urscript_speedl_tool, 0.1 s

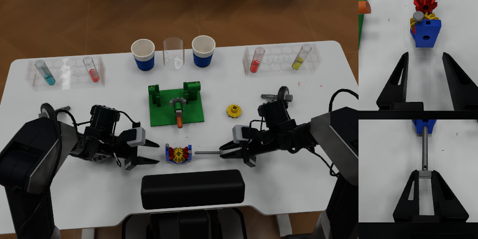R 120 776 309, -83 56 -1, -2 0 100, 16. L -80 782 306, 86 51 2, 2 -1 -100, 42. Camera 819, -1 88 47, 100 1 0

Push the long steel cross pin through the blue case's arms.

speedl(in_tool([0.000, 0.000, 0.000, -0.01, -0.05, 0.02]), a=5) # right
rq_move(255) # right
speedl(in_tool([0.004, -0.007, -0.006, 0.03, 0.01, 0.01]), a=5) # left
rq_move(145) # left
